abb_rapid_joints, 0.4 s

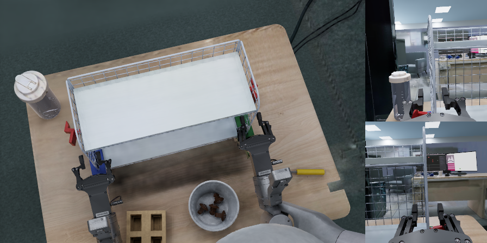R joints -3 28 -54 -77 -3 -48 -62, 401 -171 180, 95 -1 31, -1 -100 0, 34. L joints 1 36 57 -77 -3 -54 60, 403 224 183, 95 -1 31, -1 -100 1, 33. Camera 110 77 1217, 30 -8 -95, -25 -97 0
T_ROB_R: MoveAbsJ [-3.4,27.6,-54.0,-77.2,-3.2,-47.6,-61.7], vmax, fine, tool0;
T_ROB_R: g_MoveTo 33.9;
T_ROB_L: MoveAbsJ [0.9,35.9,57.3,-76.7,-3.2,-54.1,60.4], vmax, fine, tool0;
T_ROB_L: g_MoveTo 32.6;

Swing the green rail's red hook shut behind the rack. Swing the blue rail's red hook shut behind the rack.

T_ROB_R: MoveAbsJ [-9.4,31.7,-53.5,-86.9,-6.9,-44.1,-65.0], vmax, fine, tool0;
T_ROB_R: g_MoveTo 34.3;
T_ROB_L: MoveAbsJ [7.1,40.6,55.9,-86.5,1.4,-50.9,64.6], vmax, fine, tool0;
T_ROB_L: g_MoveTo 33.7;
